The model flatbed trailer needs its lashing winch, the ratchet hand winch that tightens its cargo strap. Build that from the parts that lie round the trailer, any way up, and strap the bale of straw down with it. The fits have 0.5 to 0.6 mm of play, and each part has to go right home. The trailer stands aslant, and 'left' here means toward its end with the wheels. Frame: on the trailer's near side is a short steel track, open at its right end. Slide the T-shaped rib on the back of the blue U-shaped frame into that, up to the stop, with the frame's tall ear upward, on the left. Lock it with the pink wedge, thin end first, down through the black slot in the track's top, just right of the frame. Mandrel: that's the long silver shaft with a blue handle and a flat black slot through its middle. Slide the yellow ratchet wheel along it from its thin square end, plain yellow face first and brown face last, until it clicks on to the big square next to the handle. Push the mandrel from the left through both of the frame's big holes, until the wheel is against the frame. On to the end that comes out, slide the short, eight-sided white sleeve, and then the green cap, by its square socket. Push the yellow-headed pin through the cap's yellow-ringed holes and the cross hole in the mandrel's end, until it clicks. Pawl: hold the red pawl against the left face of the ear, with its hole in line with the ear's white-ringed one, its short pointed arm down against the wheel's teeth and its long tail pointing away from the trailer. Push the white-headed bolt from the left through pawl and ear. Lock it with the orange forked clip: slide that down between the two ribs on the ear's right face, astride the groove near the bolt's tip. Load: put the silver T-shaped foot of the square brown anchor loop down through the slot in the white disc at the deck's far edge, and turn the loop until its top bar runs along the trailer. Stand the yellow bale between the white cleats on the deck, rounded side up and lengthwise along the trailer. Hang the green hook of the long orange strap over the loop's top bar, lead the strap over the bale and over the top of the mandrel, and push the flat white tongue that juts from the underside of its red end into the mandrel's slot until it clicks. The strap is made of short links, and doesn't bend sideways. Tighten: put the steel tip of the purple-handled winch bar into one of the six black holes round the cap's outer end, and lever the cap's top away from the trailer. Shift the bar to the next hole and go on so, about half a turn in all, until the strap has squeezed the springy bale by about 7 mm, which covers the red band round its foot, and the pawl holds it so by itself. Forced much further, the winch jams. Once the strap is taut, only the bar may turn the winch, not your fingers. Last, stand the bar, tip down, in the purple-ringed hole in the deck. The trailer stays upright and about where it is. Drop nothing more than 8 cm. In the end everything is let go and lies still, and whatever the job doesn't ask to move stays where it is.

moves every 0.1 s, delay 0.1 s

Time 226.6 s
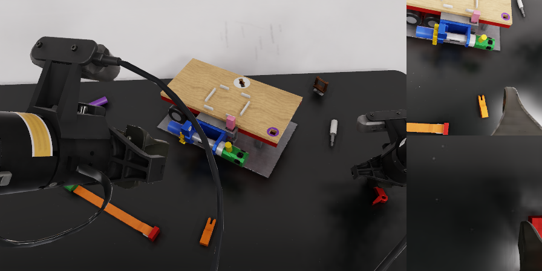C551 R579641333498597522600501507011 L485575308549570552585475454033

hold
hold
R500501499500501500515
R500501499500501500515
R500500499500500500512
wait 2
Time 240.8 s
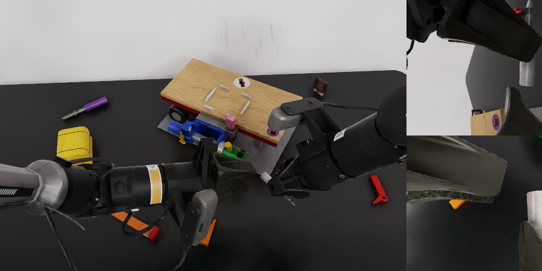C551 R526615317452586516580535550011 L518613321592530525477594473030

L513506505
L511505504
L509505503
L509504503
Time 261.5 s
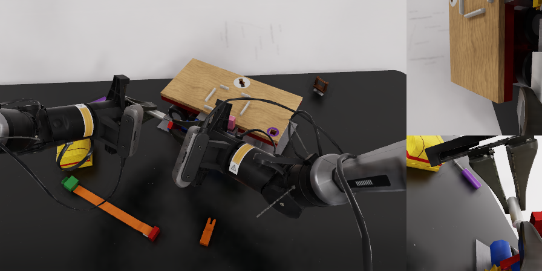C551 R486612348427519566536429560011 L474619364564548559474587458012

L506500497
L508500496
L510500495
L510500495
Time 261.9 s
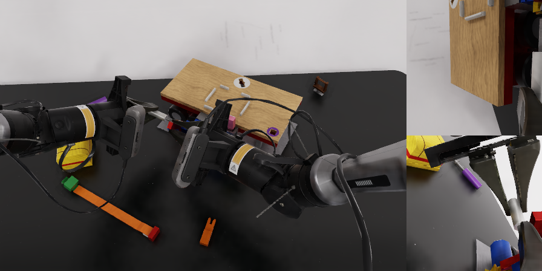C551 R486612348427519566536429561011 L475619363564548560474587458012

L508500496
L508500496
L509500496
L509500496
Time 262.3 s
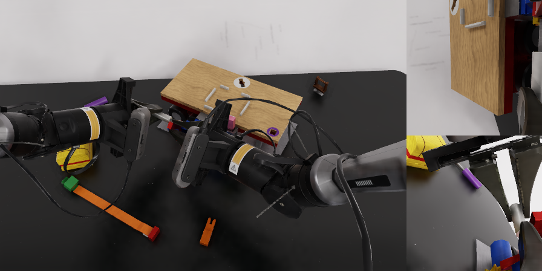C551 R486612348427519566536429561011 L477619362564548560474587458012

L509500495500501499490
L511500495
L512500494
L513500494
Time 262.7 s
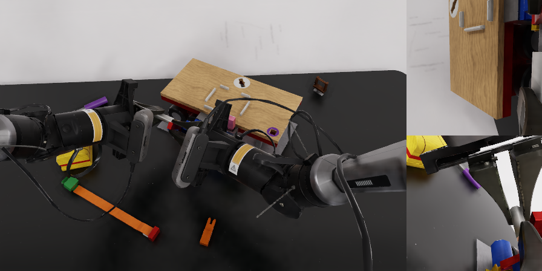C551 R486613348427519566536429561011 L479619360564548560475587457012

L512500495
L508499496
L506499498
L504500499
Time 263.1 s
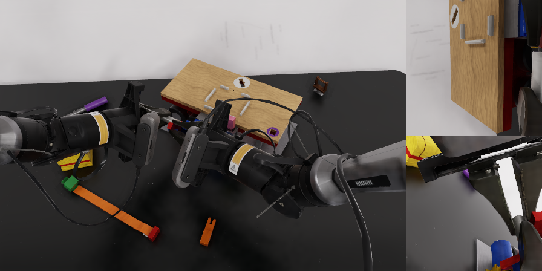C551 R486613348427519566536429561011 L481619359565548559475587458012

L503500499
L503500499
L503499499
L503499499
L502500500
hold
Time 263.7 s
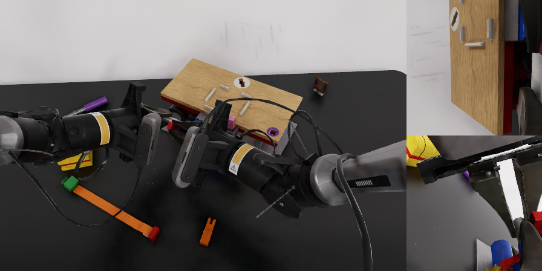C551 R486613348427519566536429561011 L482619359565548559474587458012

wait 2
R500500500500500500514
R500500500500500500510
R500500500500500500507
hold
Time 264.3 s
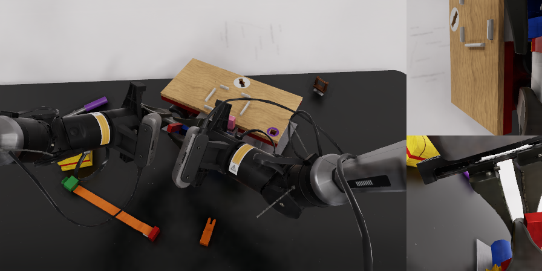C551 R486613348427520566536429561021 L482619359565548559474587458012

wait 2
L506498496501502499490
L512497493501504498490
L512497493501504498490
L515497491501506498490
L518496488501507497490
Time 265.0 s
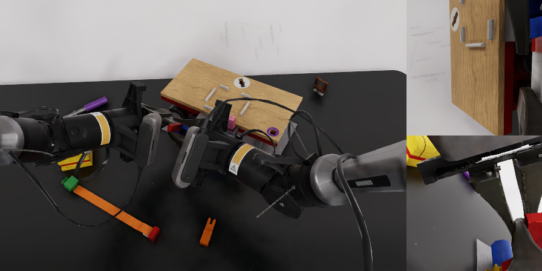C551 R486613348427520566536429561020 L482619359565548559475587458012

L519496488501507497490
L519496488501506497490
L518496488501506497490
L518496488501506497490
L519496488502507498490
L516497490501506498490
L513498492501504498490
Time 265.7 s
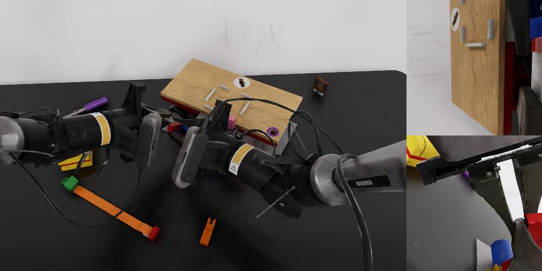C551 R486613348427520566536429561020 L482619359565547559475587458012

L511498493501503499490
L509499495
L507499496500502499490
L508499496
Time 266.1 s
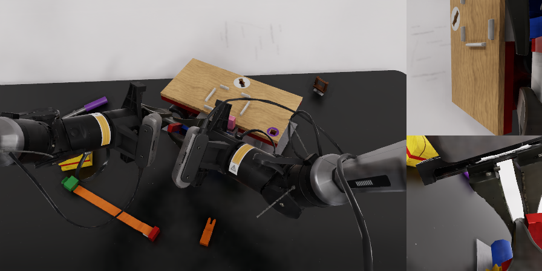C551 R486613348427520566536429561020 L482619359565547560475587458012

L508499496
L508499496
L508499496
L508499496
L508499496
L508499496
L507499496
R503499498 L507499496
R506498497 L507499496
R510497492500500499500 L507499496
R514495488500500497500 L507499496
R517493487501499493500 L507499496
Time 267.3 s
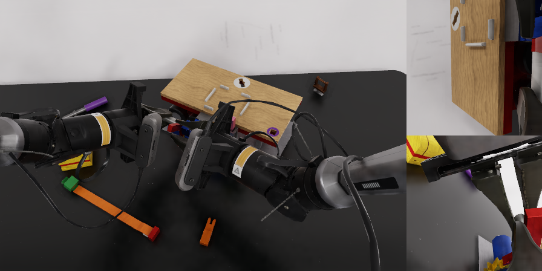C551 R488612345428521566535430561020 L482619359565547560475587458012

R517493486501499489500 L507499496
R515497487501497483500 L507499496
R512501486501496478500 L507499496
R511504486501495476500 L507499496
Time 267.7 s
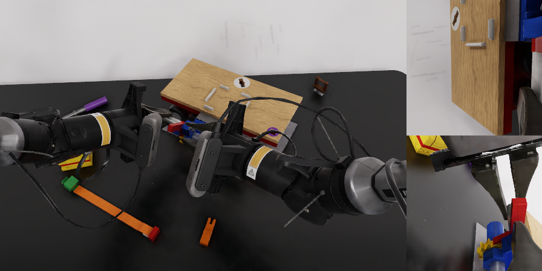C551 R493609341430531565525425562020 L482619359565547560475587458012

R510507485500494475500 L507499496
R509509484500494475513 L507499496
R508510484500493475513 L507499496
R506508485500492476507 L507499496
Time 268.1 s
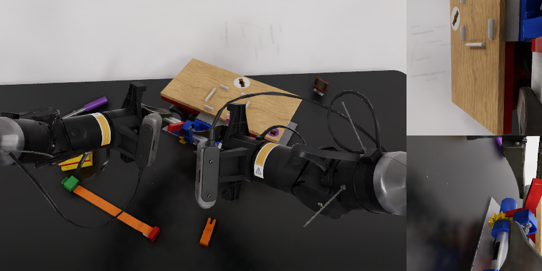C551 R497612336437550560500423564032 L482619359565547560475587458012

R505506486500492477500 L507499496
R505507486500491477500 L507499496
R505508486500491477500 L507499496
R504509486500490477500 L507499496
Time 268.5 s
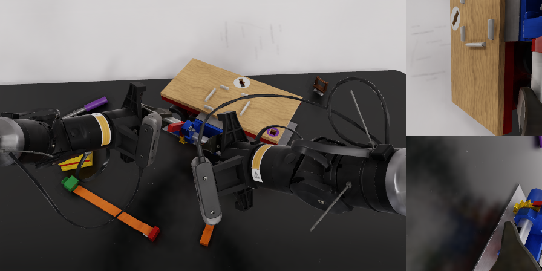C551 R499615330447566554476428565033 L482619359565547560475587458012

R504508486500490477500 L507499496
R503508485499489478500 L507499496
R502508485499490479500 L507499496
R501508485499490479500 L507499496
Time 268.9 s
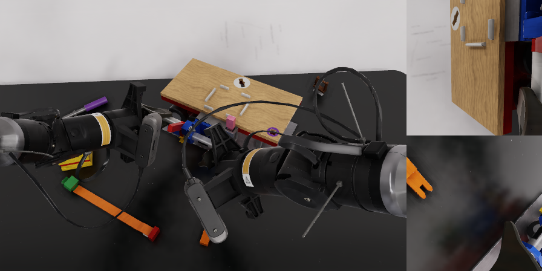C551 R500618325459578547452437561033 L482619359565547560475587458012

R500509485498490478500 L507499496
R501512485498489477500 L507499496
R501514485498488477500 L507499496
R501514485498488477500 L507499496
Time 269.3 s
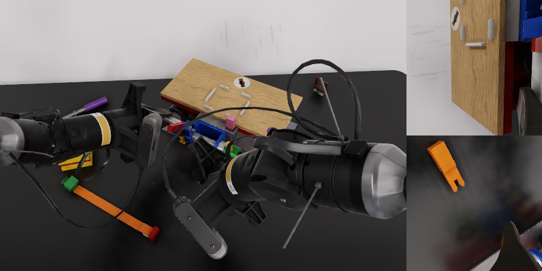C551 R500620319472587541434452557033 L482619359565547560475587458012

R500513485499488477500 L507499496
R500512484499488477500 L507499496
R500511484499488477500 L507499496
R499510484499488477500 L507499496
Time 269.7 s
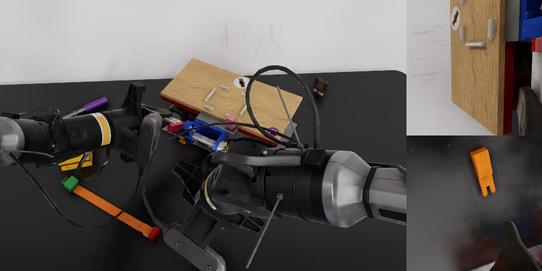C551 R499623313488592536418470549033 L482619359565547560475587458012

R499510486499489479500 L507499496
R499508489499491483500 L507499496
R500507492499493486500 L507499496
R500506494500494488500 L507499496
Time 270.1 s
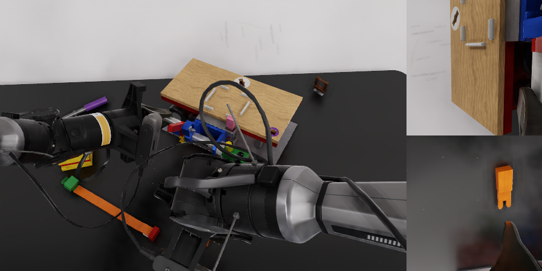C551 R498625309500594534410486541033 L482619359565547560475587458012

R500506494500494489500 L507499496
R500506494500494490500 L507499496
R499505495500494490500 L507499496
R499505496500495491500 L507499496
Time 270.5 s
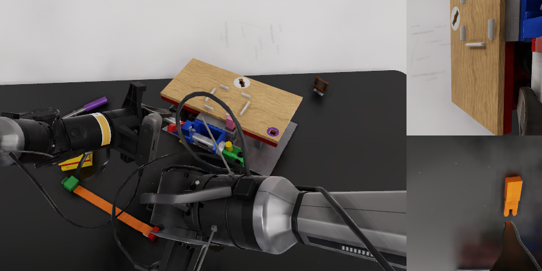C551 R497626306507594533407494536033 L482619359565547560475587458012

R500504498500496493500 L507499496
R501503500501497495500 L507499496
R501503502501498497500 L507499496
R501502502501499497500 L507499496
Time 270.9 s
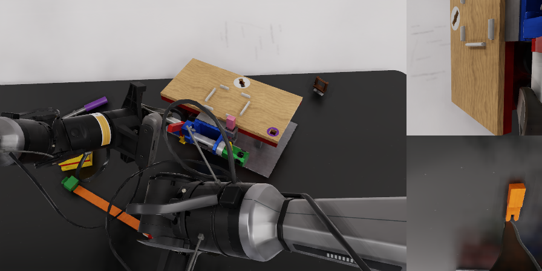C551 R497627305509594533406498534033 L482619359565547560475587458012

R501502502501499497500 L507499496
R501502502 L507499496
R501502502 L507499496
L507499496
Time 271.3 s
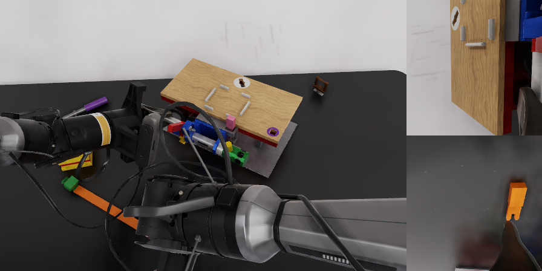C551 R497627305511594534406499533033 L482619359565547560475587458012

L507499496
L507499496
L507499496
R500505501 L507499496
R501510503 L507499496
R501518504 L507499496
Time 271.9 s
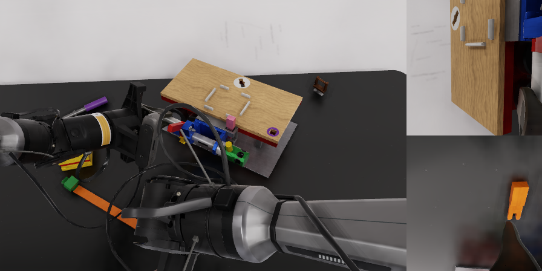C551 R498628306512593534406500533033 L482619359565547560475587458012

R502523505 L507499496
R502522504 L507499496
R502520505 L507499496
R502517505 L507499496
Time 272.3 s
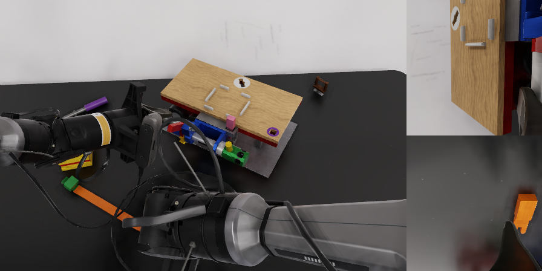C551 R498634306513593534405502531033 L482619359565547560475587458012

R502515505 L507499496
R503514504 L507499496
R503513504 L507499496
R502512503 L507499496
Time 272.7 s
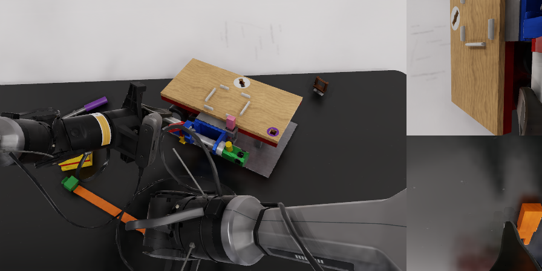C551 R498637307513593534405501531033 L482619359565547560475587458012

R502512503 L507499496
R502511503 L507499496
R503508502 L507499496
R503506502 L507499496
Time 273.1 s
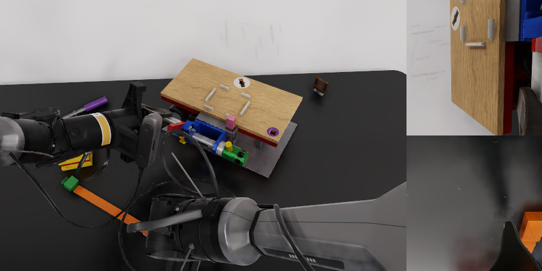C551 R498640308513593534405501531033 L482619359565547560475587458012

R503504501 L507499496
R502504501 L507499496
R502504501 L507499496
R502504501 L507499496
R502503501 L507499496
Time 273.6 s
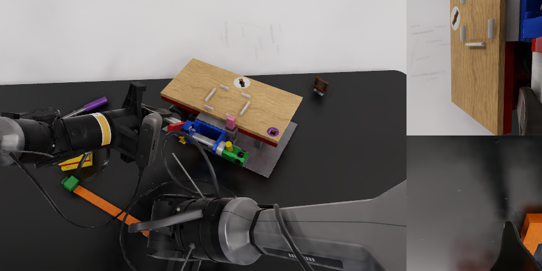C551 R498640308512593534405501532033 L482619359565547560475587457012

R502502500 L507499496
R501501500499500500466 L507499496
R500500500499500500466 L507499496
R500500500500500500481 L507499496
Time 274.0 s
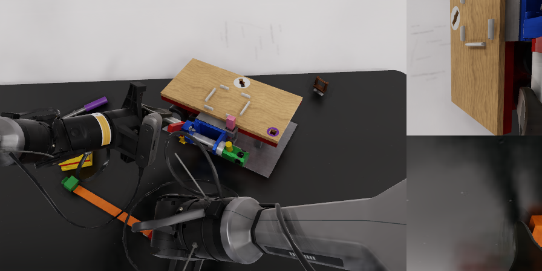C551 R499641309512593534406501533013 L482619359565547560475587457012

R499499499500500500487 L507499496
R499499499500500500487 L507499496
R499500499499499500487 L507499496
L507499496
L507499496
L507499496
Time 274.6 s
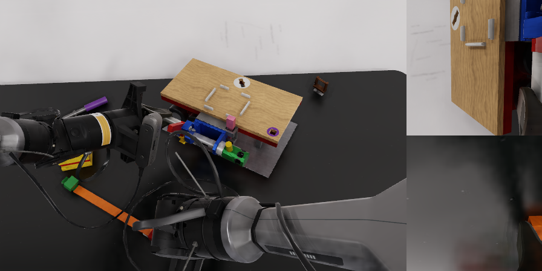C551 R499641309512593534405501532013 L482619359565547560475587457012

L507499496
L507499496
L507499496
L507499496
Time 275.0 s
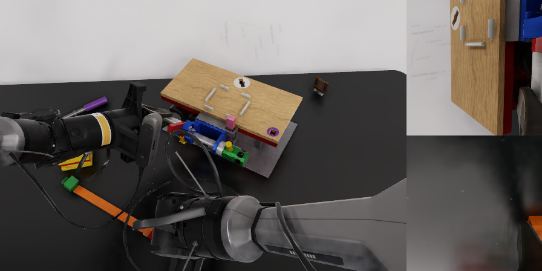C551 R499641308512593533405501532013 L482619359565547560475587457012

L507499496
R500496500 L507499496
R500492500 L507499496
R501485502501502502490 L507499496
R503477504502504504490 L507499496
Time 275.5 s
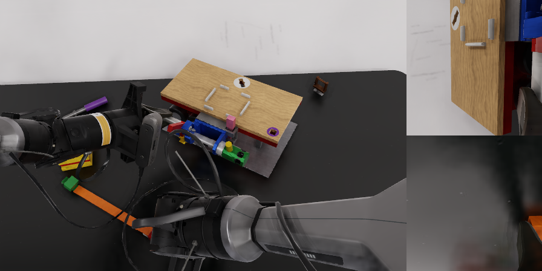C551 R498641308511594532405500532013 L482619359564547560475587457012

R508471508504507508490 L507499496
R512469511506511510490 L507499496
R516473513506514513490 L507499496
R515476514507515516490 L507499496
